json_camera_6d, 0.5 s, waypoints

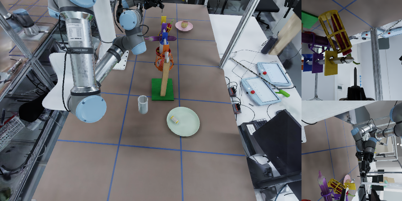R -63 -515 957, 11 -52 85, 20 -82 -53, 50. L 89 -753 1258, 68 69 -25, 72 -58 38, 18. Camera 996, 2 -57 -82
{"right": {"position": [-0.063, -0.515, 0.957], "rotation": [-0.973, -0.231, -0.012, 0.201, -0.821, -0.534], "gripper": 0.050}, "left": {"position": [0.089, -0.753, 1.258], "rotation": [-0.123, 0.439, 0.890, 0.722, -0.576, 0.384], "gripper": 0.018}}

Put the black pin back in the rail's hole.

{"right": {"position": [-0.063, -0.514, 0.957], "rotation": [-0.973, -0.230, -0.012, 0.200, -0.820, -0.536], "gripper": 0.050}, "left": {"position": [0.096, -0.724, 1.229], "rotation": [-0.115, 0.485, 0.867, 0.709, -0.571, 0.413], "gripper": 0.000}}
